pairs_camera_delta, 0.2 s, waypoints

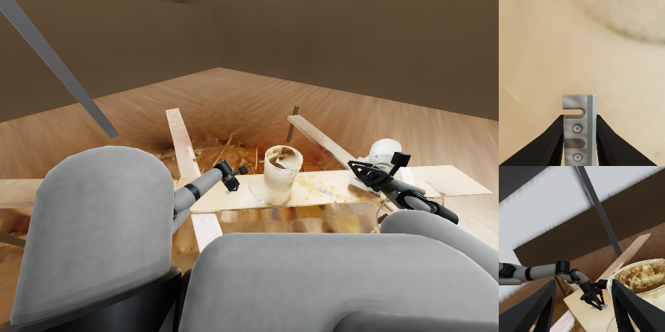R 373 -1 497, -84 -54 10, 31 -31 90, 49. L -84 125 791, 22 57 79, 56 59 -58, 27. Base. Camera 679, 0 -69 -72

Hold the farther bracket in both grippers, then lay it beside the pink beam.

R: position x=+0 y=+0 z=+0 grip=+1 | L: grip=-27 | base forward=+0 left=+0 turn_left=+0.0
